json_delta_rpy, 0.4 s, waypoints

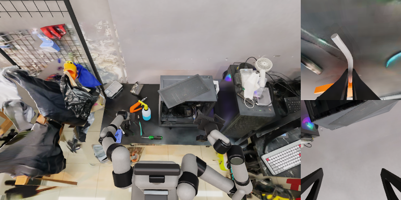R 280 -253 621, 92 -1 -38, 13 95 28, 89. L 525 217 32, 37 -4 -93, 10 99 0, 6. Camera -107 11 1437, 50 2 -87, 2 -100 -2

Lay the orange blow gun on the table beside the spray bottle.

{"left": {"position": {"x": -2.3, "y": 5.2, "z": -11.6}, "rotation": {"roll": 0.1, "pitch": -0.1, "yaw": 0.2}, "grip": 0.00}}
